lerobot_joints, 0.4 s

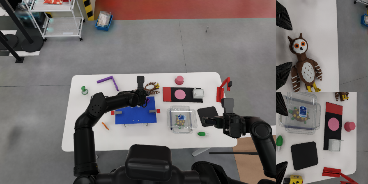R joints 32 -67 -54 -126 -143 72 -67, 344 -400 264, 48 0 -87, 0 -100 0, 95. L joints 89 169 60 -72 140 4 48, 618 0 75, 58 -2 -81, -4 -100 0, 71. Camera 1 41 1280, 45 -2 -89, -3 -100 1
{"right_j1.pos": 32.1, "right_j2.pos": -67.3, "right_j3.pos": -53.9, "right_j4.pos": -125.9, "right_j5.pos": -142.6, "right_j6.pos": 71.7, "right_j7.pos": -67.1, "right_grip.pos": 100, "left_j1.pos": 88.6, "left_j2.pos": 169.4, "left_j3.pos": 59.7, "left_j4.pos": -71.7, "left_j5.pos": 139.6, "left_j6.pos": 3.6, "left_j7.pos": 47.5, "left_grip.pos": 75}

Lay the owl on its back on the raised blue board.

{"right_j1.pos": 32.1, "right_j2.pos": -67.3, "right_j3.pos": -53.9, "right_j4.pos": -125.9, "right_j5.pos": -142.6, "right_j6.pos": 71.7, "right_j7.pos": -67.1, "right_grip.pos": 100, "left_j1.pos": 88.6, "left_j2.pos": 171.7, "left_j3.pos": 57.8, "left_j4.pos": -63.3, "left_j5.pos": 138.1, "left_j6.pos": 13.6, "left_j7.pos": 38.3, "left_grip.pos": 75}
